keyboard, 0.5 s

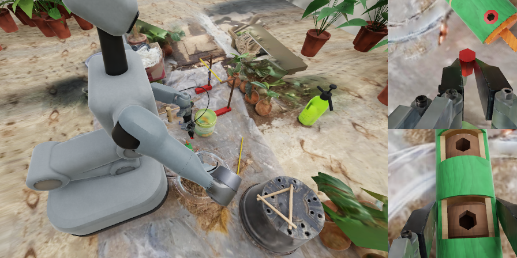R 1 1121 538, -20 79 58, 95 0 32, 52. L -14 1059 710, 19 89 -42, -87 36 35, 13. Camera 1149, 0 80 60, 100 0 0

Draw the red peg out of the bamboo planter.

R> x40 L> d25 f27 w21 i30 e27 l18 x13
